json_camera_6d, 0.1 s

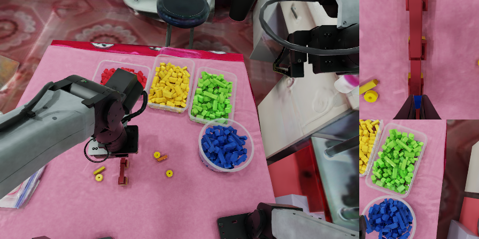R 232 -105 354, -14 -4 99, 99 -8 14, 98. L -150 83 487, -9 45 89, 99 -3 11, 8. Camera 560, 9 -45 -89
{"right": {"position": [0.232, -0.105, 0.354], "rotation": [-0.069, -0.996, -0.048, 0.988, -0.075, 0.138], "gripper": 0.098}, "left": {"position": [-0.150, 0.083, 0.487], "rotation": [-0.082, -0.892, 0.444, 0.993, -0.034, 0.114], "gripper": 0.008}}

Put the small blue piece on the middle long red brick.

{"right": {"position": [0.232, -0.105, 0.354], "rotation": [-0.069, -0.996, -0.049, 0.988, -0.076, 0.138], "gripper": 0.098}, "left": {"position": [-0.153, 0.084, 0.489], "rotation": [-0.081, -0.893, 0.442, 0.993, -0.034, 0.115], "gripper": 0.001}}
